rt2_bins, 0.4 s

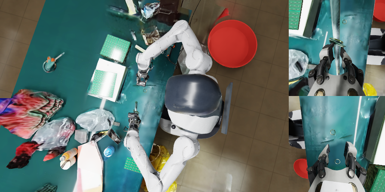R 322 -141 137, -3 52 -85, 100 -7 -7, 49. L 327 135 162, 6 -74 -67, -100 -8 0, 17. Camera 263 71 1505, 2 -7 -100, -99 -17 0

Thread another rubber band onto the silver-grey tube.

0 124 98 107 104 127 128 155 128 128 128 128 128 128 255
